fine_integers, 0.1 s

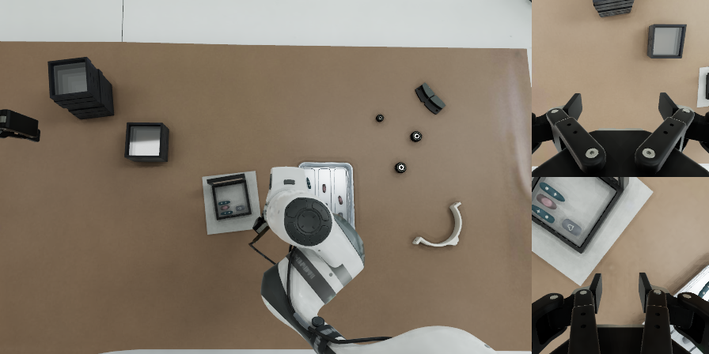R 479 -33 57, 12 11 -99, 71 -71 1, 40. L 581 421 315, 3 -1 -100, 0 -100 1, 88. Camera 427 7 886, 15 -3 -99, 0 -100 3
47878,-3256,5739,-28422,-11836,-2438,3996,58129,42096,31530,31289,-9,512,8758

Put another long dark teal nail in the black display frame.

45277,-7326,6378,-27201,-13817,-2345,3973,58128,42092,31533,31289,-10,513,8760
